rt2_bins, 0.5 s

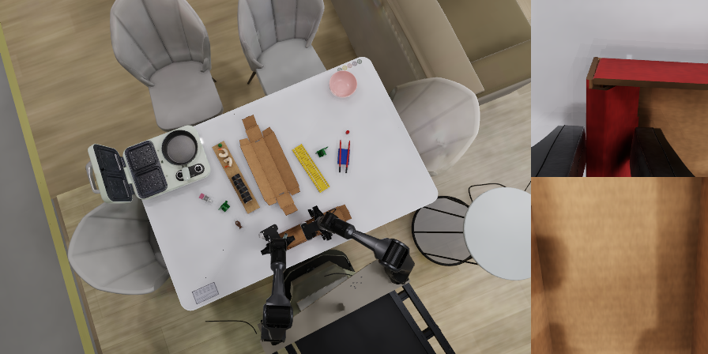R 304 -72 14, -2 8 -100, 100 -1 -2, 80. L 302 136 27, -3 0 -100, 0 -100 0, 20. Camera 401 135 1497, 13 -5 -99, -42 -91 -1

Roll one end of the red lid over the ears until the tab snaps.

0 127 130 128 127 130 127 14 128 133 127 128 128 129 236
